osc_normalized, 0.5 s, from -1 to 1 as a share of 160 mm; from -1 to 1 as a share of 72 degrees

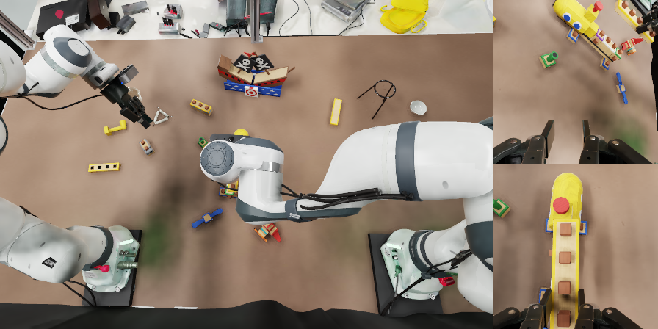R 238 76 166, 20 -1 -98, -9 -100 -1, 31. L 428 402 177, -46 -53 -71, -77 -16 61, 35. Camera 10 0 946, 31 4 -95, 1 -100 -4

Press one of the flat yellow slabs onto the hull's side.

[-0.008, 0.032, -0.244, -0.001, 0.002, -0.006, 1.00, -0.142, 0.400, -0.001, 0.262, 0.179, 0.437, 0.19]
